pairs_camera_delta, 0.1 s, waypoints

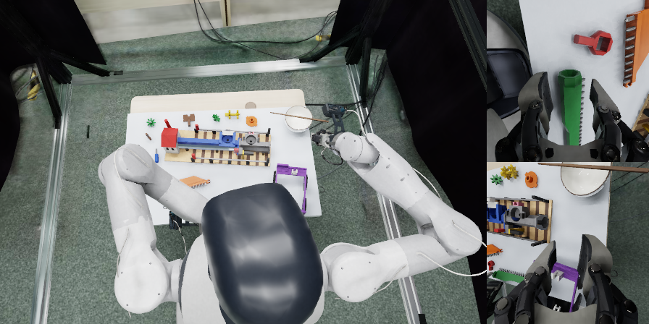R 260 -93 1128, -33 -24 91, 93 8 36, 27. L -171 187 1210, -30 1 95, -4 -100 0, 47. Camera 1235, 0 -34 -94

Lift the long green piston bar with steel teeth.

R: position x=+0 y=+0 z=+0 rotation rx=-0.4 ry=+0.1 rz=-0.4 grip=+1 | L: position x=-3 y=+1 z=+7 rotation rx=+0.0 ry=+0.1 rz=+0.1 grip=+1
